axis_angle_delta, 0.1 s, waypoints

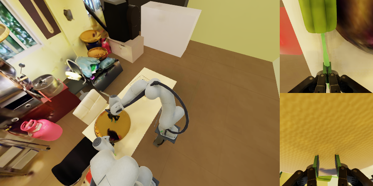R 529 -18 60, -11 41 -90, -96 -29 -2, 38. L 362 225 32, -11 3 -99, -15 -99 -1, 3. Camera 63 148 1184, 31 -48 -82, -85 -53 0

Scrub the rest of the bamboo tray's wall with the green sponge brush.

right position: -1.7 -1.1 -2.2; rotation: -0.77 0.25 0.58 2.1; gripper: 3.8
left position: -1.0 -5.2 1.0; rotation: -0.06 -0.24 0.97 13.0; gripper: 0.0
